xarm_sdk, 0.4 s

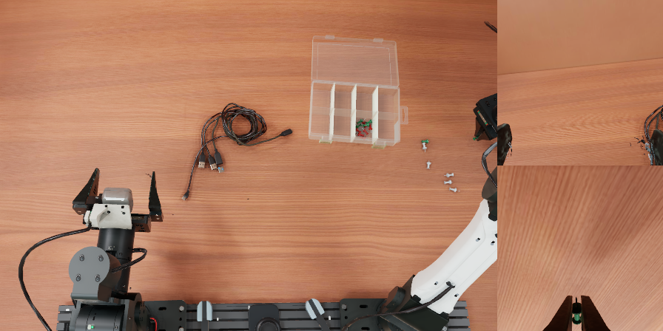R 365 -474 40, -4 3 -100, -93 -36 3, 7. L 244 240 173, 100 -3 -9, -4 -99 -13, 93. Camera 43 19 881, 30 1 -96, -1 -100 -1
right.set_servo_cartesian([364.6, -473.6, 40.1, 178.3, 2.6, -68.7])
right.set_gripper_position(63)
left.set_servo_cartesian([244.2, 239.7, 173.5, -124.0, -80.9, -58.1])
left.set_gripper_position(850)

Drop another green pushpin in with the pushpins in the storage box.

right.set_servo_cartesian([370.0, -473.4, 55.4, 179.5, 0.7, -68.6])
right.set_gripper_position(0)
left.set_servo_cartesian([244.2, 239.8, 173.6, -123.8, -81.0, -58.3])
